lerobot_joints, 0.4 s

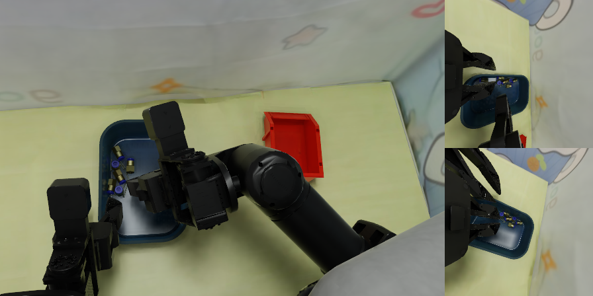R joints -17 0 42 -101 -84 60 -72, 336 138 88, 31 33 -89, 31 -92 -23, 9. L joints 34 2 2 -152 5 76 -1, 301 213 92, 61 -7 -79, -6 -100 4, 31. Camera 153 127 853, 29 -19 -94, -13 -98 15
{"right_j1.pos": -16.8, "right_j2.pos": -0.2, "right_j3.pos": 42.0, "right_j4.pos": -101.3, "right_j5.pos": -84.5, "right_j6.pos": 60.2, "right_j7.pos": -72.3, "right_grip.pos": 9, "left_j1.pos": 33.6, "left_j2.pos": 1.9, "left_j3.pos": 2.1, "left_j4.pos": -152.0, "left_j5.pos": 5.3, "left_j6.pos": 76.1, "left_j7.pos": -0.8, "left_grip.pos": 34}

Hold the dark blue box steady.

{"right_j1.pos": -24.6, "right_j2.pos": -3.7, "right_j3.pos": 48.0, "right_j4.pos": -94.7, "right_j5.pos": -88.3, "right_j6.pos": 57.3, "right_j7.pos": -65.8, "right_grip.pos": 8, "left_j1.pos": 34.4, "left_j2.pos": 4.7, "left_j3.pos": 2.3, "left_j4.pos": -146.1, "left_j5.pos": 12.4, "left_j6.pos": 69.6, "left_j7.pos": 4.8, "left_grip.pos": 21}
